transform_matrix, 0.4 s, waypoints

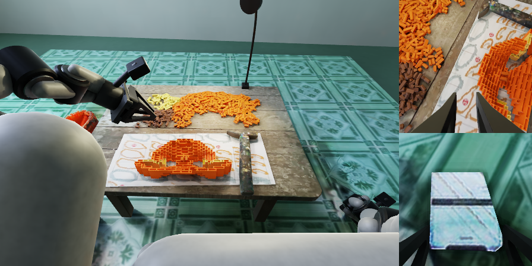R 363 -547 -313, 25 -52 -82, -90 -44 0, 75. L 456 188 134, 25 -66 -71, -93 -37 1, 20. Base. Camera 66 58 459, 70 1 -71, 0 -100 -1
right matrix: 0.356 -0.900 0.251 0.363 -0.735 -0.436 -0.519 -0.547 0.577 0.001 -0.817 -0.313; gripper: 0.075
left matrix: 0.269 -0.929 0.253 0.456 -0.653 -0.369 -0.661 0.188 0.708 0.012 -0.706 0.134; gripper: 0.020
base: 0.000 0.000 0.000

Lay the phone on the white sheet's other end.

right matrix: 0.375 -0.899 0.225 0.349 -0.745 -0.437 -0.504 -0.530 0.552 0.021 -0.834 -0.304; gripper: 0.040
left matrix: 0.269 -0.929 0.254 0.456 -0.654 -0.369 -0.660 0.188 0.708 0.011 -0.707 0.134; gripper: 0.021
